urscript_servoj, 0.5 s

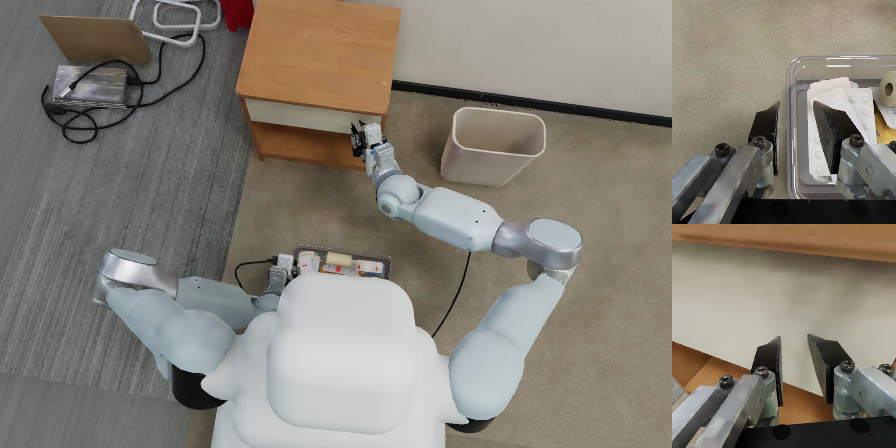R joints 4 57 -69 91 83 2 35, 661 6 366, 83 37 -41, 41 -91 0, 21. L joints 26 -42 82 -106 -79 -21 -61, 325 164 113, 64 -3 -76, -4 -100 0, 25. Camera -5 9 1549, 30 2 -95, 10 -100 1
servoj([0.0751, 0.9873, -1.2089, 1.5809, 1.4414, 0.0365, 0.6131]) # right
rq_move(202) # right
servoj([0.4471, -0.7376, 1.4291, -1.8544, -1.3731, -0.3732, -1.0569]) # left
rq_move(193) # left

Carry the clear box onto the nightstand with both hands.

servoj([0.0683, 0.9591, -1.2168, 1.6643, 1.4263, 0.0428, 0.6747]) # right
rq_move(200) # right
rq_move(194) # left
